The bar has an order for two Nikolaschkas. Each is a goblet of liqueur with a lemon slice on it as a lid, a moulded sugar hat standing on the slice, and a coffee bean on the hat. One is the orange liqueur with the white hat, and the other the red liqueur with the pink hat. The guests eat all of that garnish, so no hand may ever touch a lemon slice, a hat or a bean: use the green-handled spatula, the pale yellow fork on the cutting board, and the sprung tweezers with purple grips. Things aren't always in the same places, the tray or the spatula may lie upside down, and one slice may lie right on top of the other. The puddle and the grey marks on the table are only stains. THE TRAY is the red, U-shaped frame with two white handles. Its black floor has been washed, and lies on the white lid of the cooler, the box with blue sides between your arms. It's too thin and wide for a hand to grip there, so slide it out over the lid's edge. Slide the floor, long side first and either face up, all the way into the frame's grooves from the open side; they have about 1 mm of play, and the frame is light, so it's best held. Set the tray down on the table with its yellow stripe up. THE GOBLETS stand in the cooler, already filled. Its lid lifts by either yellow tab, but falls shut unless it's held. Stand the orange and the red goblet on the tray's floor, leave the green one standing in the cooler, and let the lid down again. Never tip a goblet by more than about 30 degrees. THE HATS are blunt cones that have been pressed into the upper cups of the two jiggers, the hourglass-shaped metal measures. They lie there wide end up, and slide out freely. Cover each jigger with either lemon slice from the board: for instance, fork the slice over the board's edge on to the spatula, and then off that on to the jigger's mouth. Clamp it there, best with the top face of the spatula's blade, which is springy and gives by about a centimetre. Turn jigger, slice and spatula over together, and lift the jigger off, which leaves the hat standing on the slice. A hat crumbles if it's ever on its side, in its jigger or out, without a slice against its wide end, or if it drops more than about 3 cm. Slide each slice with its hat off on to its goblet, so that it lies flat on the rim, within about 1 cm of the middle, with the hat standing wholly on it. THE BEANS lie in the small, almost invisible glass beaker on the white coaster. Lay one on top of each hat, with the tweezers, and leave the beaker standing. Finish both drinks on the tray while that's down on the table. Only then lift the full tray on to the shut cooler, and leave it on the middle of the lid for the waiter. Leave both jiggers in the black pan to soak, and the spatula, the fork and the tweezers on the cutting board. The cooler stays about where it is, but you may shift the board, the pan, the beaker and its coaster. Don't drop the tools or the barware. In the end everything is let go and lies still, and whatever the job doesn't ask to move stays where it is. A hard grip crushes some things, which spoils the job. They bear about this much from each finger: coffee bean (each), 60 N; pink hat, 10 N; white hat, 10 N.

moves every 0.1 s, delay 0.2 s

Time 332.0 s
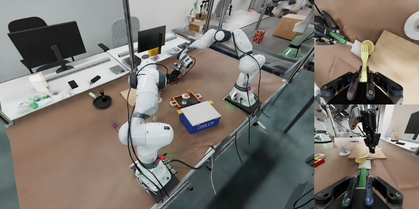C544 R521734576425538445441500581020e639617577 L487730564513595527460530413015e486628433

L504494494497498500490
L504494494497498500490
L504493495497498500490
L504494496
L503496498
L501499498
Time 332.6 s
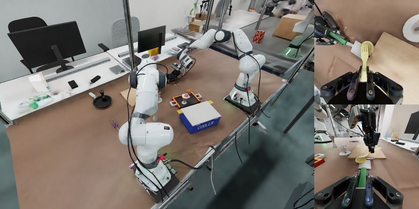C544 R521734576425538445441500581020e639617577 L488729563513596525462528412015e486627433

hold
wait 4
R502500498
R503500496
R504500495
